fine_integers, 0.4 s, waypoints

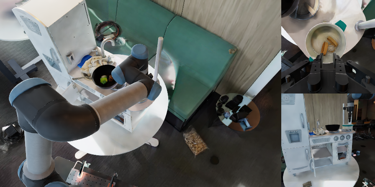R 646 -107 580, 2 -2 -100, 68 -73 3, 25. Camera 52 -321 1535, 49 18 -85, 35 -94 0
64641,-10677,58036,28947,11466,167,2533

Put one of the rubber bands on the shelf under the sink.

64566,-10716,57658,28989,11488,123,2519
